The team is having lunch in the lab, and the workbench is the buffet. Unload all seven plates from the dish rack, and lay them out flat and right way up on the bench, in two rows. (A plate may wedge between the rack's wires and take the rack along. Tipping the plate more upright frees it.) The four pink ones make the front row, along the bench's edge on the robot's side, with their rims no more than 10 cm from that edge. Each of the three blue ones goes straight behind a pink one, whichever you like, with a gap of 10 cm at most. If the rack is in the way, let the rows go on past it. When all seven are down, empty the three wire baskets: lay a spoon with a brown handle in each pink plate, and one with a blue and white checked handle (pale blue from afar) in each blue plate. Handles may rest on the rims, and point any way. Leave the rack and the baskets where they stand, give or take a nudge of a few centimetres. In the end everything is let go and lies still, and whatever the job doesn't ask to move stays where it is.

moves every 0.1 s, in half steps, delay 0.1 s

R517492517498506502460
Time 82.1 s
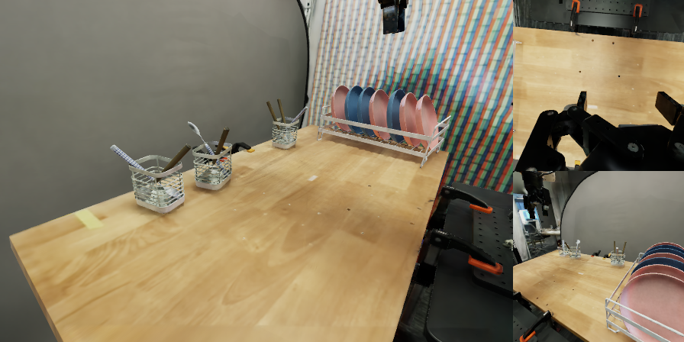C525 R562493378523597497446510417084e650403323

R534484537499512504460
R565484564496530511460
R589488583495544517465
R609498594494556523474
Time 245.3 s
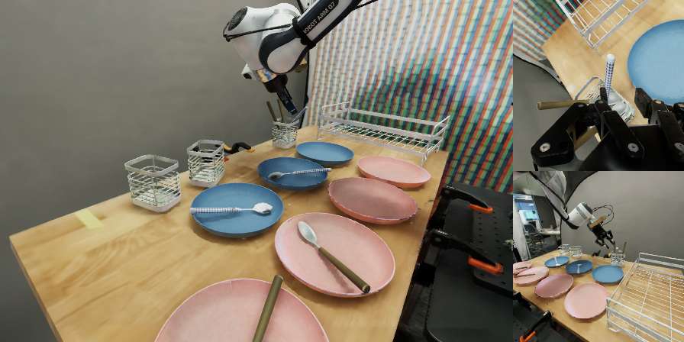C525 R533543473551569552525546415039e587448374

R516496499
R509494492
R509492492
R511492492
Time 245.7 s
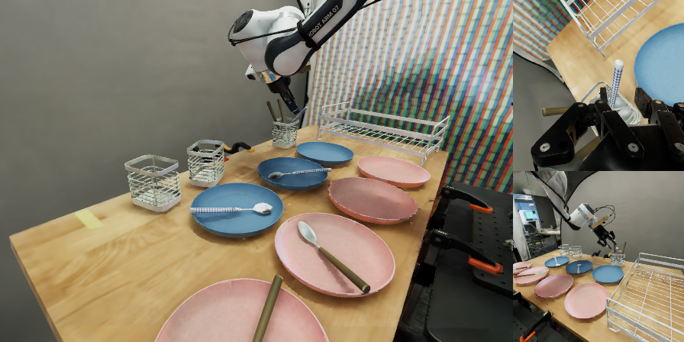C525 R534543474550568553526546415039e588446374

R513494492
R513496494
R509500494
R506504497
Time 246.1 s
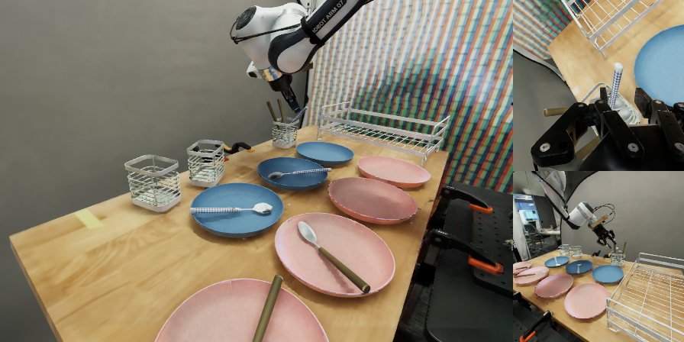C525 R535541473549569553527547416039e589444373

R502504500
R498504500
R496502503
R496500503
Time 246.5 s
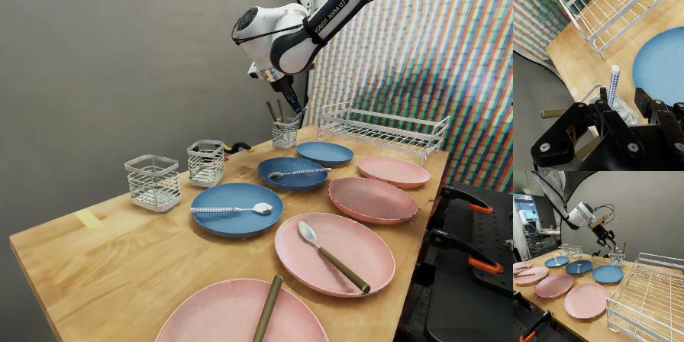C525 R536542473549569553527547416039e589444373

R496500503
R497500505
R497500505
R497500505
R496500503
R507514515
R516528526
R526540534
R530552538
R530552536
R528548532
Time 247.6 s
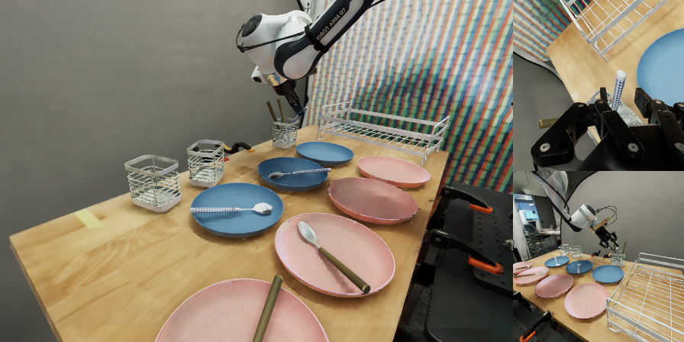C525 R540547477550568554527547416039e589445375

R518534521
R508524513
R503514506
R499510504
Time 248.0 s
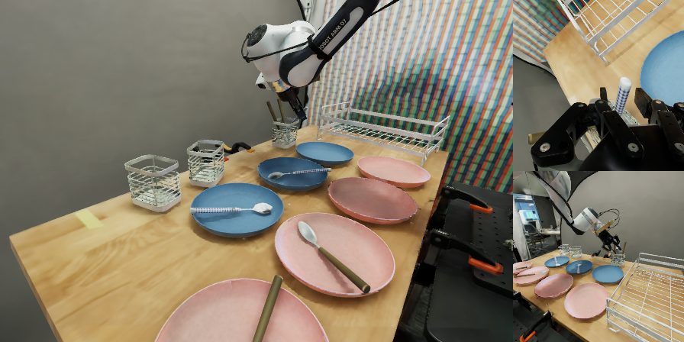C525 R542550480550568554527547416039e589447376

R501510504498500502462
R501512506498500502462
R501510506498500502465
R503510504498500500475
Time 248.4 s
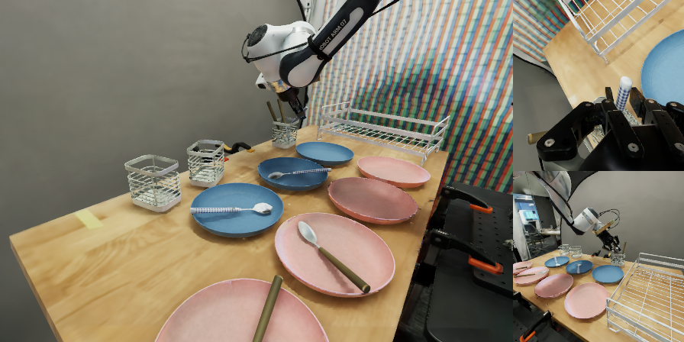C525 R542550480549569554527547416016e589447376

R500508502500500500484
R500506500500500500488
R506492497500500500488
R511478492498500500488
